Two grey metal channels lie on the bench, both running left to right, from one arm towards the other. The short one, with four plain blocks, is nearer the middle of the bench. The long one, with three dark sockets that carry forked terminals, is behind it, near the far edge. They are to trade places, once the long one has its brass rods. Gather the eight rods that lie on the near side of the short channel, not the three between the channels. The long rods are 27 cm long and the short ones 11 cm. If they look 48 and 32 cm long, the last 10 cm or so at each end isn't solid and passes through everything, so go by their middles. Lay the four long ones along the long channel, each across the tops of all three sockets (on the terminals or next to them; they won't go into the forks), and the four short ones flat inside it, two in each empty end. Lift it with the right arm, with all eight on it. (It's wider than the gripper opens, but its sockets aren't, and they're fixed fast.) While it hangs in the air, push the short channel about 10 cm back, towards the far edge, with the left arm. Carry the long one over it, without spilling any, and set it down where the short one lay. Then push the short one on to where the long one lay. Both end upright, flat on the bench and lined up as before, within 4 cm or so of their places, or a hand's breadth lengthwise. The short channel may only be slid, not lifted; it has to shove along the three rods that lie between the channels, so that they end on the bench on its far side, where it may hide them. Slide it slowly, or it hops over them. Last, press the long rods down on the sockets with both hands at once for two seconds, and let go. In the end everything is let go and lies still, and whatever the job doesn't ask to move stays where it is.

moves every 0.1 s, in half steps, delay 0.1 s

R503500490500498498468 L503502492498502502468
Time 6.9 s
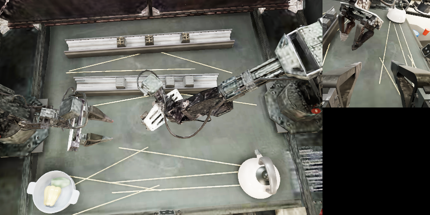C569 R488701324444578527438482424053 L462680302590544497494518598053

R506500483500494498468 L506504485496504503468
R516500456503488494480 L511506459491510511480
R525496431503480492500 L520506440486514514500
R539492400503472490500 L523510412481518522500
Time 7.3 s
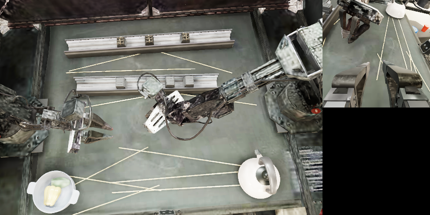C569 R490702321446580526440485421022 L462683299587549493496522597022

R548486385503468488500 L523516398478522528500
R557482380501466488500 L516518385481522536500
R563484379501464488500 L512522387485522538500
R571484386501464488500 L502520383489518543500
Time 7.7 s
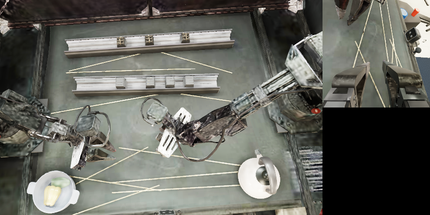C569 R499703303449584518456493411022 L465688282574564477500534594022

R576484390502464486500 L497522391494514546500
R579484395502462486500 L490520398506506549500
R585486400502462486500 L485520406514502550500
R588484406501462488500 L487512422529496544500
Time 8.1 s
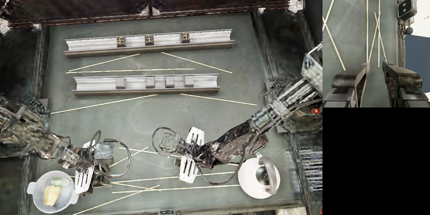C569 R512702286455589509477499403022 L463695265548583472492536593022

R592486407501462488500 L490504436538486539500
R584488422499468488500 L498492453539480525500
R574488437499472490500 L502482464541478513500
R552488456499480494500 L509476477528484503500
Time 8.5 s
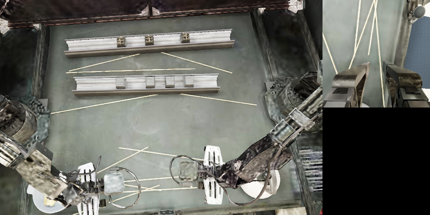C569 R527701272462592502499502400022 L460699255528596496476512596022

R534488470499486496500 L510474483518490498500
R518490484498494498500 L512476487509494495500
R507490489 L511478491503498494500
R501488492 L510480487
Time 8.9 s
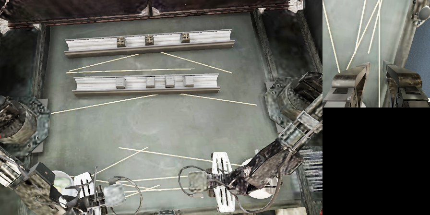C569 R532701268465594500506502400022 L460698254526596509469499595022

R501488492 L509480489
R499488492 L509482489
R499488490 L511480489
R499490492 L507484491
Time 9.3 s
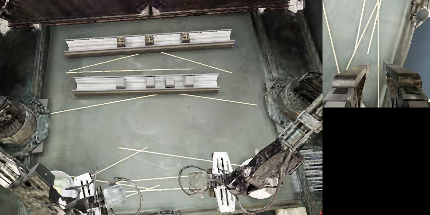C569 R533701268465594500506502400022 L460697253526596509469499595022

R499492494 L505488495
R499494496 L502490496
R498496498 L502492498
L500492498
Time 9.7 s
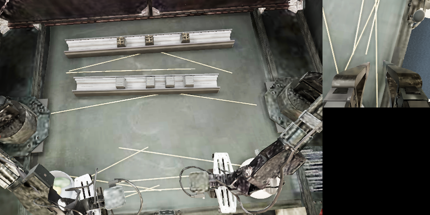C569 R533700267465594499507502400022 L461697252527596509470500595022

L502494498
hold
hold
hold
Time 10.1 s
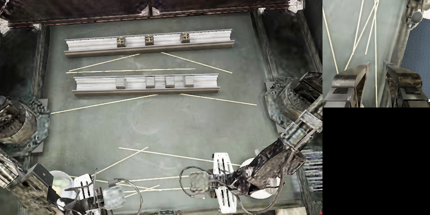C569 R533700267464593499507501400022 L461696252528596508470501595022

hold
R500512498 L502512500
R498524498 L500524500
R502544498500500502500 L500546500
R504566502 L497570506
R507566505 L491572509505500507500
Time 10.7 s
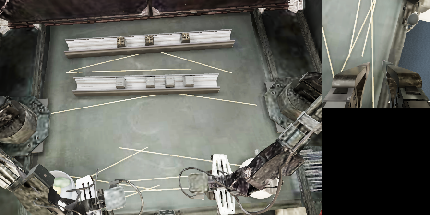C569 R531702266462593497507499400022 L462698251530595506469503595022

R507556507 L489562511505500507500
R509544507504500497500 L490548513505500505500
R509536509504500497500 L490540513503500504500
R509530509504500497500 L488534513503500504500
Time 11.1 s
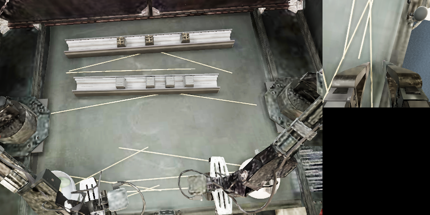C569 R531708265462592497507499400022 L463704250530595506469503595022

R509526509 L488530513503500504500
R511522509504500497500 L488528515505500505500
R511518509 L488526515505500507500
R511518509 L488524515505498507500
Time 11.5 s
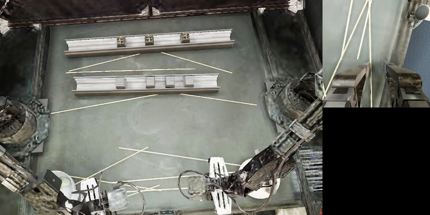C569 R531710265462592497508500400022 L463706250530595506470504595022

R509518509 L488522513505498505500
R509518511505502495500 L488522513505500505500
R507512507 L492516513
R507510505 L495510507
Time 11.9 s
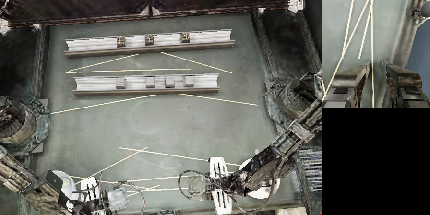C569 R531711266462592497508500400022 L462707251529596507469502595022

R505510505 L495508505
R505510507 L496508503
R505510507 L498506504
R505510505 L496506503
R505510505 L496506503
R505510505 L496508503
R505510505 L496508503
R505510507 L496506503
R505510507 L495506505
R507510505 L498506504
R504508502502500498495 L498504502502500502494
R502504502502500498495 L498504504502500502494
R502504502500500498480 L498504502502500502481
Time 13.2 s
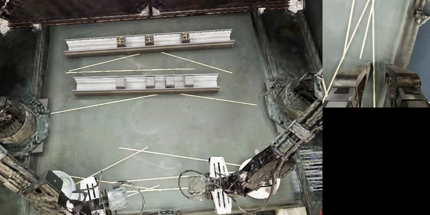C569 R532711266462593498507501400019 L461708251528596508469501595019

R502504502500500498482 L500502498500500502483
R502504502500500498494 L500504496500500502494
R500504504 L500504498
R501504504 L500502496
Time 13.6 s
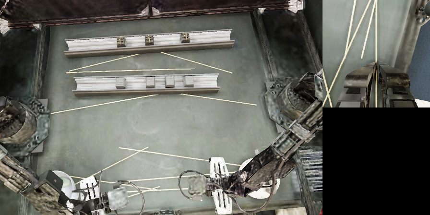C569 R532711266462593498507500400001 L461708252528596509469500595002

R500504504 L500502496
R500494504 L500490498
R501486504 L500480500
R492466503 L497450508
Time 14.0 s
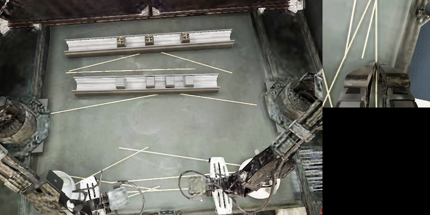C569 R532711266463593498508501400001 L461708252527596509469500595002

R480444502 L498420518
R470428518 L493412556497502496499
R467420536496502503499 L487424593497502496499
R462430578496504503499 L478446628496502498499
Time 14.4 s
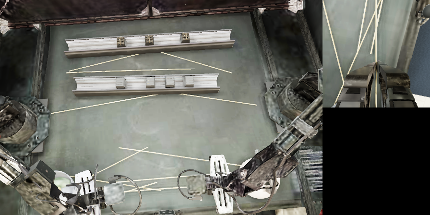C569 R531703269465594499510503400001 L458697260526596509472499596002

R458444610496504503499 L472460644496504498499
R457458636498504504499 L469468649496504498499
R456462644498504504499 L467472651496504498499
R458466644498504504499 L466472649498504498499
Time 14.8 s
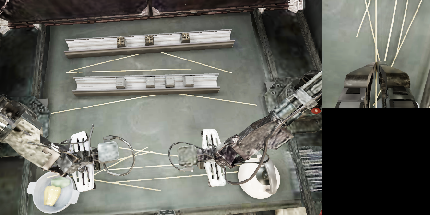C569 R526697286466594499510502401001 L454692282526596507476499597002

R460466644496504503499 L466476649498504498499
R460466644496504503499 L466476649
R458466646496506503499 L464478649498502498499
R460468646498506504499 L464480649498502498499
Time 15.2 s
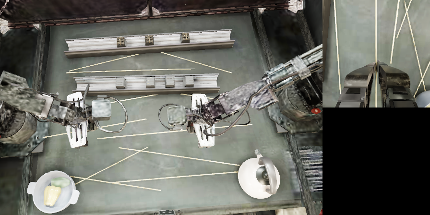C569 R519693311466594498511502401001 L448687309527596506481499598002

R460466644498506504499 L462484646498502500499
R454466643497506506499 L462490648496500500499
R452470645497506506499 L464492647496500498499
R452482647498504504499 L471492650497500496499
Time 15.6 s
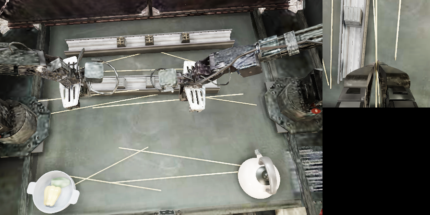C569 R513690335466594497511501401001 L441685335526597505486499599002

R452490647 L475494652498500498499
R451492649498506504499 L475496652498500498499
R451492649498504504499 L473496654498502498499
R451492649 L474498648499502496499
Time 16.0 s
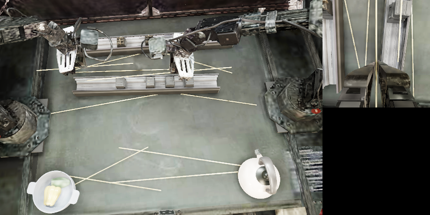C569 R506690359466594496512500401001 L435686361525597503490500599002

R451492649 L474498646500502496499
R458492632500504504499 L480518612
R463490616501504504499 L487534585500500498499
R474486583501504506499 L496538548
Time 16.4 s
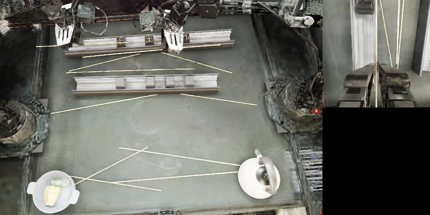C569 R499692382467594495511499401001 L430689382525597501492501600002

R480484560501502506499 L503532527
R486482535 L504516515
R489480523 L503502510
R492480519503502504499 L501498506
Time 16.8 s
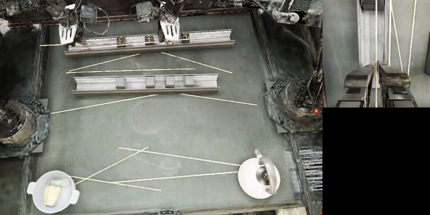C569 R497693389467594494511498401001 L430694386526597501493501600002

R493480521503502504499 L501498504
R496482520503504506499 L501498504
R496482520503504506499 L500498504
R496482518503504506499 L501496504
